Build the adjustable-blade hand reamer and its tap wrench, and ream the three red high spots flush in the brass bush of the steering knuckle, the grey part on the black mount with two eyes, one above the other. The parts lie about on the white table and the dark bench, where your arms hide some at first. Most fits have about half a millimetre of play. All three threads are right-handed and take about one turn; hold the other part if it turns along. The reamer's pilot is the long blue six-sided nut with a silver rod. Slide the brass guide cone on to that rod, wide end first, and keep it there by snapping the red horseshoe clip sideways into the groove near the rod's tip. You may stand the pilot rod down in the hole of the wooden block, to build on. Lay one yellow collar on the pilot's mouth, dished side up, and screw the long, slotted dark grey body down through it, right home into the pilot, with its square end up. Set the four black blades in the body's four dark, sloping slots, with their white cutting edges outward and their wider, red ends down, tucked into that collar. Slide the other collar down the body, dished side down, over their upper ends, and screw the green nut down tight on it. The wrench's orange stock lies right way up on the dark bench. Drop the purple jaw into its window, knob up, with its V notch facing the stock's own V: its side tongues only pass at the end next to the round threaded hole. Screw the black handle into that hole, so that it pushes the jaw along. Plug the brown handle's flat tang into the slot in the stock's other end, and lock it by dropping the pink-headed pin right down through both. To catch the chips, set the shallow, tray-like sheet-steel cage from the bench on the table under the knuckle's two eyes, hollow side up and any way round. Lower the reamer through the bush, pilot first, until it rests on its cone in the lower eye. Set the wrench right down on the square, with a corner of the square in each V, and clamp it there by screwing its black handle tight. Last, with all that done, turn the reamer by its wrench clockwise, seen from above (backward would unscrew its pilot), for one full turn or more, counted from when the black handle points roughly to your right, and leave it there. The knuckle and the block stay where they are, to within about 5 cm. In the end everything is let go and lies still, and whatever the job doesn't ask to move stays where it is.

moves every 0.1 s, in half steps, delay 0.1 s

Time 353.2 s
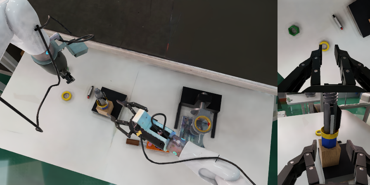C568 R478697312420524555556500583056e584650213 L439694338498599514565512425025e428572277

R497510496500502498500 L524556499499466494500
R498506498 L528560499499464494500
R495502497500502498500 L528560499501464494500
R495504497 L524552499503470493500
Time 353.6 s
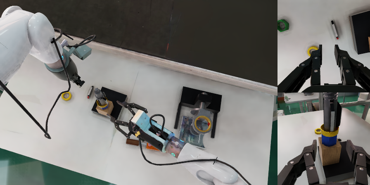C568 R478698312421526556558500581056e584650213 L443706338498599514583509445025e431579279

R497504496 L518536499501480496500
R500504498 L514530499499484496500
R498502498500502498500 L514526501501484496500
R498502498 L514524497501484496500
